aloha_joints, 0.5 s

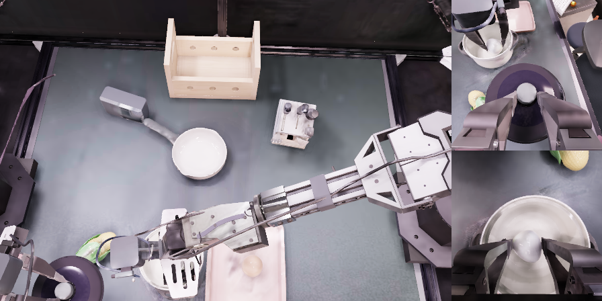R joints 12 37 -11 -1 48 2, -113 74 35, -6 28 -96, 98 20 0, 38. L joints -66 -24 62 58 40 -101, -176 246 125, -10 -70 -71, -99 13 1, 24. Camera -248 -18 823, 43 0 -90, 3 -100 2
[-1.144, -0.424, 1.084, 1.020, 0.705, -1.770, 0.45, 0.213, 0.637, -0.195, -0.023, 0.844, 0.038, 0.71]

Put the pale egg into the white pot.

[-1.158, -0.416, 1.074, 1.030, 0.707, -1.776, 0.24, 0.201, 0.640, -0.199, -0.027, 0.828, 0.037, 0.51]
